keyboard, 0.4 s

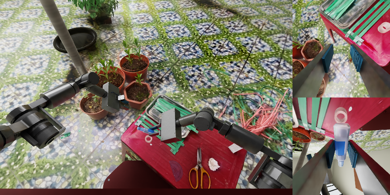R 31 689 284, -68 73 6, -9 0 -100, 25. L -119 701 455, 56 82 14, 11 10 -99, 35. Base. Camera 815, 0 81 59, 100 0 0

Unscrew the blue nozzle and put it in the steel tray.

R> x7 L> d21 r2 s37 i10 e18 l6
